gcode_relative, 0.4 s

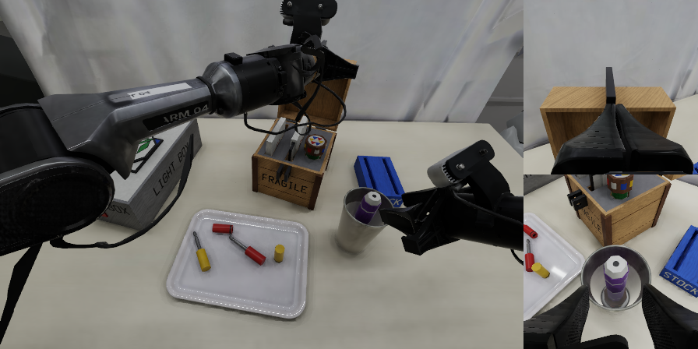R 255 -238 171, 61 42 -67, 56 -83 -1, 47. L 521 -123 289, 89 -36 -27, -38 -93 -1, 0. Camera 20 -22 492, 68 0 -73, 2 -100 1

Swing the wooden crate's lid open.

T1 G91 G1 X0.0 Y0.0 Z0.0 A0.0 B0.0 C0.0 S48.1
T2 G91 G1 X-0.4 Y-0.1 Z-1.1
